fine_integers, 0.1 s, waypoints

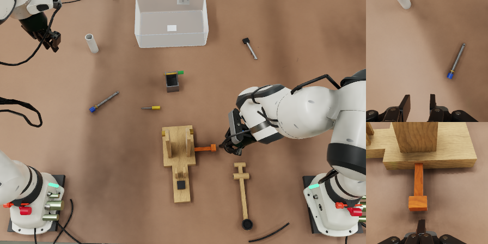R 184 -159 19, -4 61 -79, 100 7 0, 0. L 426 446 332, 0 -1 -100, -42 -91 1, 30. Camera -239 -15 1154, 42 1 -91, 0 -100 -1
18372,-15937,1851,-17753,-18996,-5993,0,42620,44597,33203,30621,-6749,53,2992

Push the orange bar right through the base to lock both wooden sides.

18015,-16054,2267,-17588,-18899,-6098,0,42655,44674,33195,30589,-6739,144,2893
